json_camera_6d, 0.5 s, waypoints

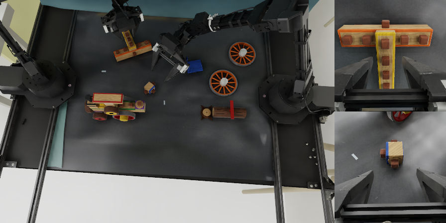R -30 -148 833, -57 76 31, -76 -63 15, 63. L -159 -303 845, 8 48 87, -93 35 -10, 42. Camera 811, 1 -27 -96
{"right": {"position": [-0.030, -0.148, 0.833], "rotation": [-0.311, 0.154, -0.938, -0.762, -0.630, 0.149], "gripper": 0.063}, "left": {"position": [-0.159, -0.303, 0.845], "rotation": [0.353, 0.805, -0.477, -0.932, 0.347, -0.103], "gripper": 0.042}}

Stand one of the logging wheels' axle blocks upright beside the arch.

{"right": {"position": [-0.041, -0.128, 0.837], "rotation": [-0.313, 0.127, -0.941, -0.756, -0.633, 0.166], "gripper": 0.063}, "left": {"position": [-0.159, -0.303, 0.845], "rotation": [0.352, 0.805, -0.478, -0.933, 0.346, -0.104], "gripper": 0.042}}
